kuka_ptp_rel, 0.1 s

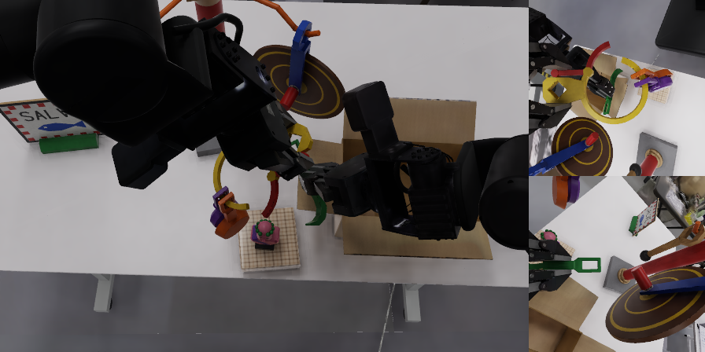R joints -37 -38 46 -111 -85 57 -24, 439 -9 185, 36 59 -73, 63 -72 -27, 12. L joints -100 40 -86 -112 -72 -65 -13, 411 25 332, 21 -47 -86, 91 40 0, 45. Camera 137 33 861, 40 4 -91, 9 -100 0

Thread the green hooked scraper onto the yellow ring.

R: PTP_REL {A1 0.55, A2 -1.22, A3 1.15, A4 -1.06, A5 4.60, A6 -2.87, A7 6.23}
R: GRIP(0.0)
L: GRIP(0.0)
